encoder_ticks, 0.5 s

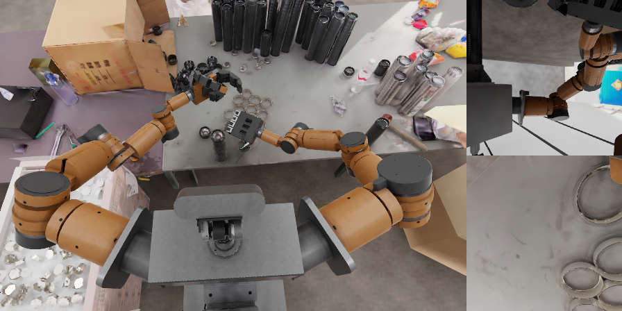R joints 148 -75 -5 45 -88 -25 -35, 531 -83 50, 12 -18 -98, -95 -32 -5, 87, tips -93 -67 155, -130 -156 153, -106 -176 150, -37 -90 43, -19 -109 35. L joints -140 -84 -60 34 -145 -22 -151, 581 -36 368, -70 -69 18, 44 -62 -65, 79, tips -95 69 154, -123 149 152, -99 169 151, -37 91 43, -18 109 35. Camera -181 -25 1251, 45 -1 -89, -5 -100 -2
3736,1193,1994,2556,1041,1764,1650,87,-93,-67,155,-130,-156,153,-106,-176,150,-37,-90,43,-19,-109,35,453,1091,1365,2430,399,1795,325,79,-95,69,154,-123,149,152,-99,169,151,-37,91,43,-18,109,35

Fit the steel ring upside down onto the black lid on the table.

3699,1231,2046,2610,1028,1769,1605,86,-92,-67,155,-129,-156,153,-106,-177,150,-37,-90,43,-19,-109,35,452,1091,1365,2430,399,1795,325,78,-95,69,154,-123,149,152,-99,169,151,-37,91,42,-19,109,35
